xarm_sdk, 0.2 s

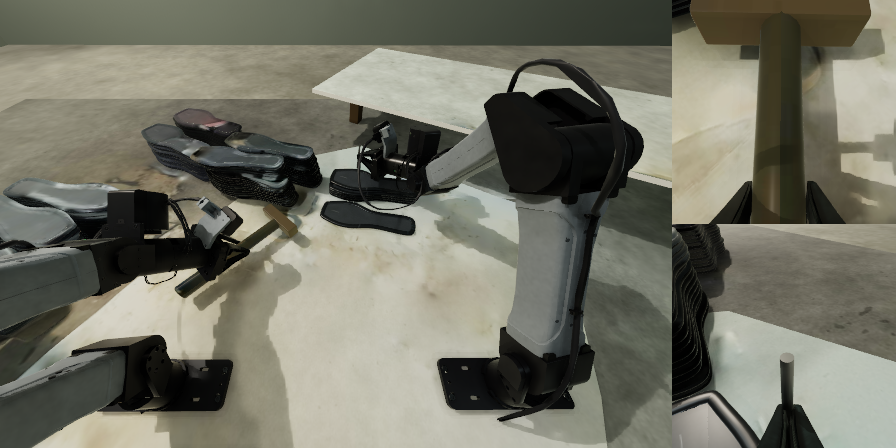R 533 -79 80, 64 73 -23, 75 -66 -1, 4. L 243 213 43, 52 -47 -71, -68 -74 0, 27. Camera -14 0 463, 61 0 -79, 0 -100 0
right.set_servo_cartesian([532.5, -78.9, 79.5, -176.8, -76.7, 45.3])
right.set_gripper_position(35)
left.set_servo_cartesian([243.2, 212.8, 42.9, -179.6, -44.9, -42.8])
left.set_gripper_position(235)

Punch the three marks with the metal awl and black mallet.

right.set_servo_cartesian([532.4, -82.0, 76.7, -175.8, -76.2, 43.8])
right.set_gripper_position(0)
left.set_servo_cartesian([230.5, 212.3, 17.0, -180.6, -44.1, -43.6])
left.set_gripper_position(0)
